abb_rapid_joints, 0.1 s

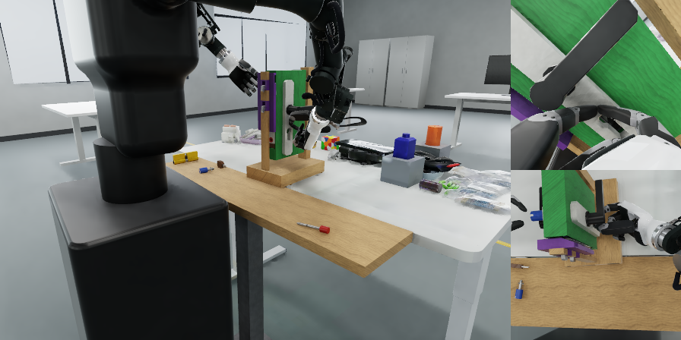R joints 75 -16 -31 59 31 22 2, 435 -12 181, -16 99 -1, 70 11 -71, 0, tips -3 127 199, -4 148 204, -13 120 143, -34 125 145, -52 130 146. L joints -123 32 65 -101 -41 -8 -9, 417 91 305, 2 -97 -24, 78 17 -60, 32, tips 11 109 206, 12 161 211, 20 120 144, 41 126 145, 59 131 145. Camera -231 -769 348, 55 78 -30, 81 -58 -1
T_ROB_R: MoveAbsJ [75.3,-16.2,-31.1,58.8,31.0,22.0,2.2], vmax, fine, tool0;
T_ROB_R: g_MoveTo 0.0;
T_ROB_R: Set_thumb [-3.4,127.1,199.3];
T_ROB_R: Set_index [-3.5,148.1,204.0];
T_ROB_R: Set_middle [-12.7,120.2,143.3];
T_ROB_R: Set_ring [-33.8,124.7,144.7];
T_ROB_R: Set_little [-51.8,130.4,146.1];
T_ROB_L: MoveAbsJ [-123.4,31.7,65.3,-101.3,-41.3,-7.8,-8.5], vmax, fine, tool0;
T_ROB_L: g_MoveTo 31.6;
T_ROB_L: Set_thumb [10.8,109.0,206.5];
T_ROB_L: Set_index [12.2,161.2,211.3];
T_ROB_L: Set_middle [20.2,119.6,144.0];
T_ROB_L: Set_ring [40.6,125.6,145.0];
T_ROB_L: Set_little [58.5,130.8,145.5];

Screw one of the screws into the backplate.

T_ROB_R: Set_thumb [-3.4,127.0,199.4];
T_ROB_R: Set_index [-3.5,147.3,203.5];
T_ROB_L: MoveAbsJ [-118.0,34.7,63.9,-102.6,-44.8,-9.6,-12.9], vmax, fine, tool0;
T_ROB_L: g_MoveTo 30.2;
T_ROB_L: Set_thumb [10.8,109.3,206.4];
T_ROB_L: Set_index [12.2,160.9,211.2];
T_ROB_L: Set_middle [20.2,119.7,144.0];
